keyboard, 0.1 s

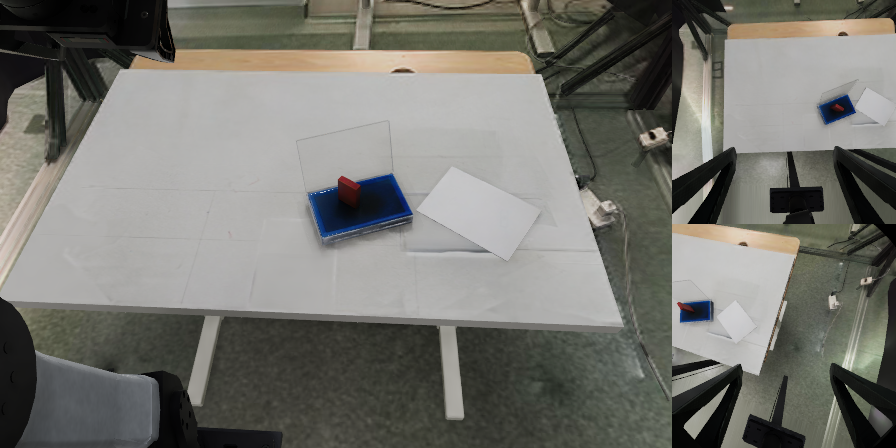R 435 282 356, -20 86 47, 97 10 23, 98. L -204 232 370, 4 87 49, 100 0 -8, 98. Camera 546, -2 80 60, 100 3 0

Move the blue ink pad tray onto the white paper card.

R> a9 f6 w3 q2 j1
